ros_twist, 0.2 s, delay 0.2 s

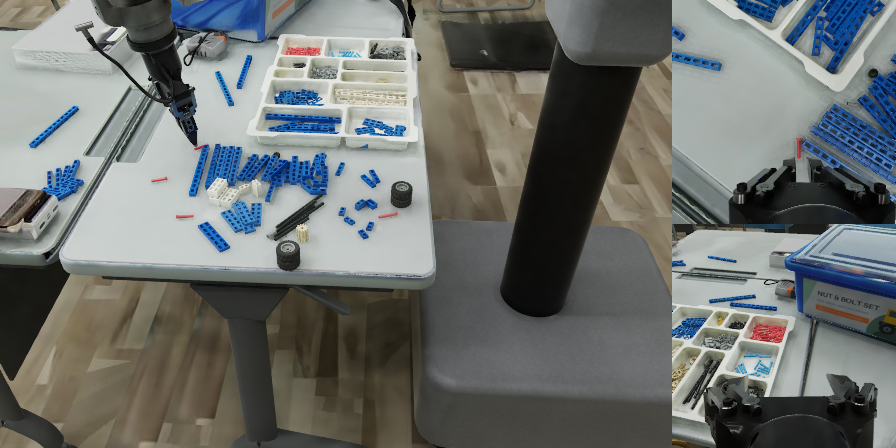R 290 -334 122, 78 19 -60, 23 -97 -1, 88. L 611 89 22, -14 -10 -98, -60 80 0, 12. Camera 326 934 568, 5 -77 -64, -100 -7 0

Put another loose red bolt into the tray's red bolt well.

right_twist: {linear: {x: 0.000, y: 0.000, z: 0.000}, angular: {x: 0.00, y: 0.00, z: 0.00}}
right_gripper: {position: 0.088}
left_twist: {linear: {x: -0.006, y: -0.002, z: -0.020}, angular: {x: -0.01, y: -0.01, z: 0.02}}
left_gripper: {position: 0.012}
